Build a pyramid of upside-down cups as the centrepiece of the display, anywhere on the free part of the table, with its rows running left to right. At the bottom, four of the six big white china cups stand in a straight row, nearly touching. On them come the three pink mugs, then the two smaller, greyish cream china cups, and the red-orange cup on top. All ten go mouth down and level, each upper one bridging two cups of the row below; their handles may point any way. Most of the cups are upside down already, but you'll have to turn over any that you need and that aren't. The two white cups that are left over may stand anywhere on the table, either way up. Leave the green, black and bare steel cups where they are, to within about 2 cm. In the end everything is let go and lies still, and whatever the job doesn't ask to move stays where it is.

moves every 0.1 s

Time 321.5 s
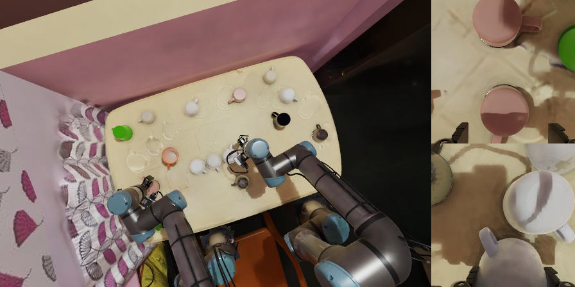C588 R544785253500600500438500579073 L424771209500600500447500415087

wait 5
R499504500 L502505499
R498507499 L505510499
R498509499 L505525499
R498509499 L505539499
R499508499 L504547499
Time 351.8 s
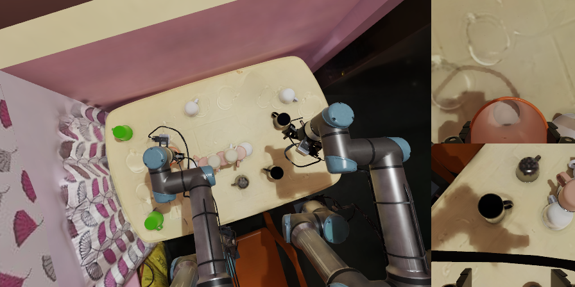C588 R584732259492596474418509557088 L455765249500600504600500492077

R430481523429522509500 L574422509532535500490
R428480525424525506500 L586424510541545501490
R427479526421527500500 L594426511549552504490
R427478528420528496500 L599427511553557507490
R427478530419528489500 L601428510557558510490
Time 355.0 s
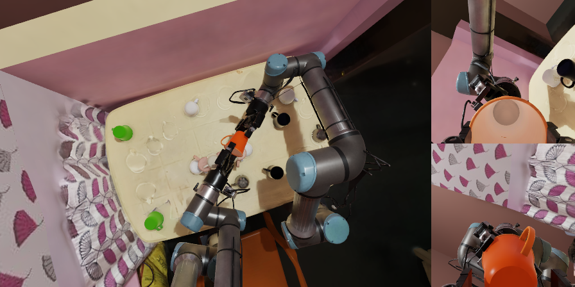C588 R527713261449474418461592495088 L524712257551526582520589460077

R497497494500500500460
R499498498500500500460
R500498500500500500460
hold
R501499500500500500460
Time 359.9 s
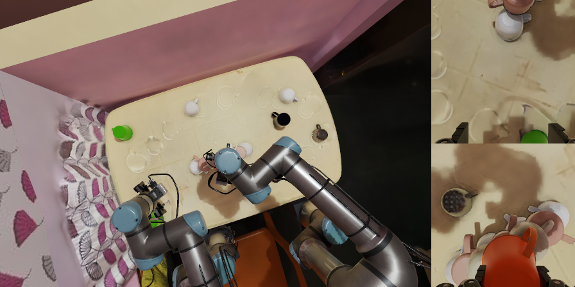C588 R513741243500600500402500520059 L443735207500600500562500421087

R500507500
R500506500
R500503500500500499529
R500502500500501499529
R500495500500501499529
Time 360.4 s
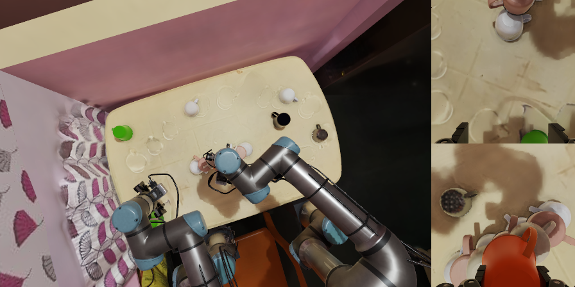C588 R513743243500600500402500520061 L443735207500600500562500421087

R500488500500501500529
R503471502500500500525
R507455503500500500508
R530451510
R553453518
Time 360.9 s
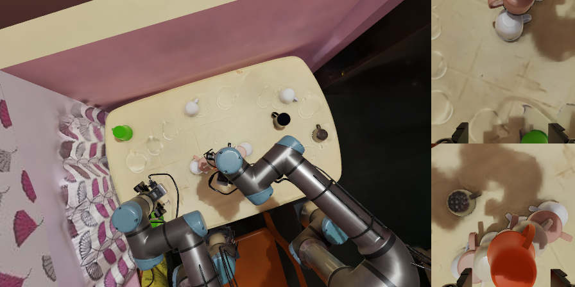C588 R515735244501600499402501520088 L443735207500600500562500421087

R574464524
R588473528
R594483529
R595488529
R585491526
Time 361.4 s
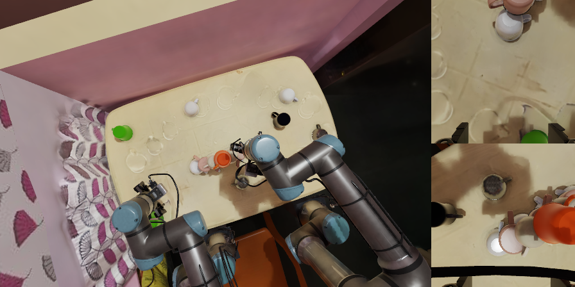C588 R540727253500600500402500520088 L443735207500600500562500421087

R575493523
R558495517
R543496512
R528497507
R517498504
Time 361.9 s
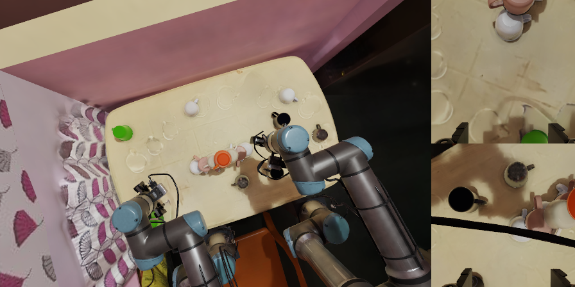C588 R556725258500600500402500520088 L443735207500600500562500421087

R509498502
R505499501
R503499501
hold
hold
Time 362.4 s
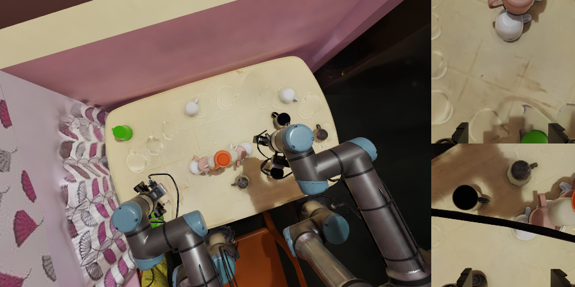C588 R558725258500600500402500520088 L443735207500600500562500421087

hold
hold
hold
hold
hold
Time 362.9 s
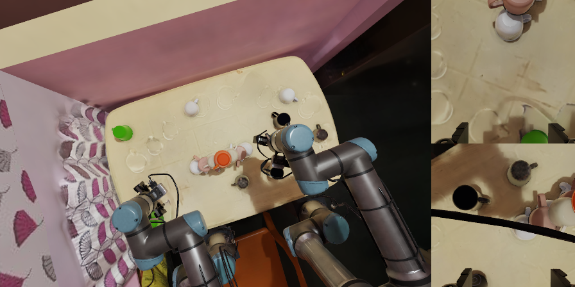C588 R558725258500600500402500521088 L443735207500600500562500421087

hold
hold
hold
hold
hold
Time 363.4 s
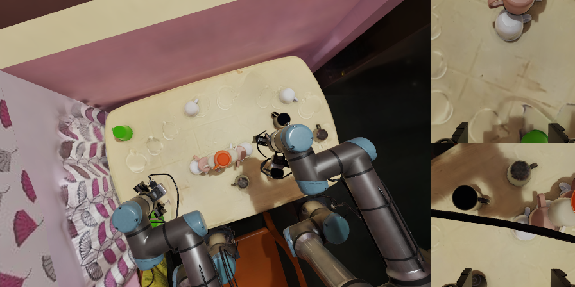C588 R558725258500600500402500520088 L443735207500600500562500421087

hold
hold
hold
hold
hold
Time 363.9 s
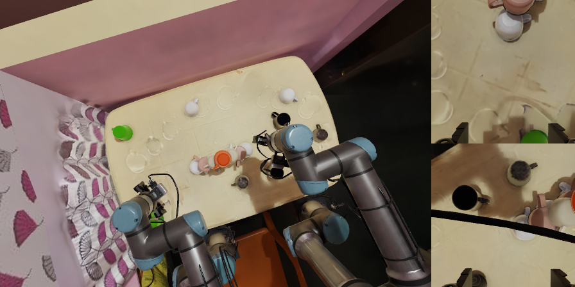C588 R558725258500600500402500520088 L443735207500600500562500421087

done
